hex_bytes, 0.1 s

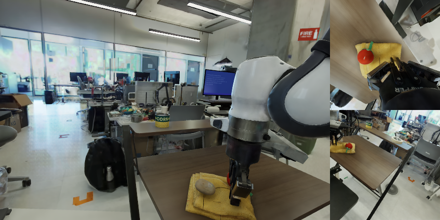R 196 287 367, -1 100 1, -26 1 -97, 15. Camera 335, 1 18 98, 100 -6 0

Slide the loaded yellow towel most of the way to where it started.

7E4811800800800800FED
